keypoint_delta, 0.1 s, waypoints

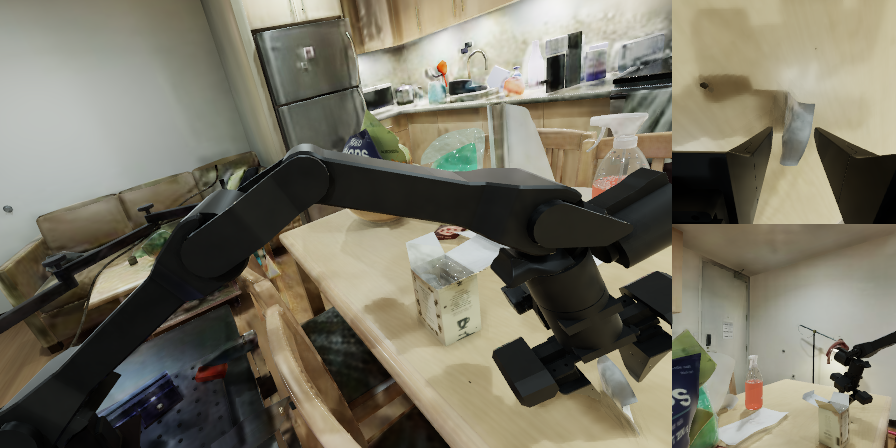R 222 351 257, 37 93 1, 93 -37 1, 39. Camera 408, -9 38 92, 97 23 0

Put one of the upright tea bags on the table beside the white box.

R499488501496502498504498498
